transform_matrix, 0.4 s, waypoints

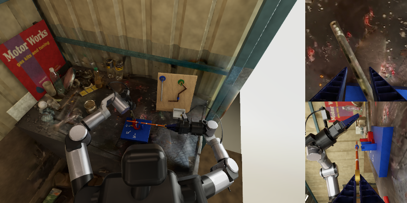R 422 -167 107, 24 97 -2, -1 -2 -100, 8. L 603 76 96, 55 -14 -83, -14 -99 8, 43. Camera -115 -40 1040, 63 -4 -78, -6 -100 0
right matrix: 0.970 -0.008 0.243 0.422 -0.243 -0.019 0.970 -0.167 -0.004 -1.000 -0.020 0.107; gripper: 0.008
left matrix: 0.825 -0.142 0.547 0.603 -0.076 -0.987 -0.142 0.076 0.560 0.076 -0.825 0.096; gripper: 0.043

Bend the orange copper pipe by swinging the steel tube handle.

right matrix: 0.970 -0.008 0.243 0.422 -0.244 -0.022 0.970 -0.168 -0.003 -1.000 -0.024 0.106; gripper: 0.000
left matrix: 0.710 0.278 0.647 0.638 0.373 -0.928 -0.012 0.097 0.597 0.250 -0.762 0.077; gripper: 0.044
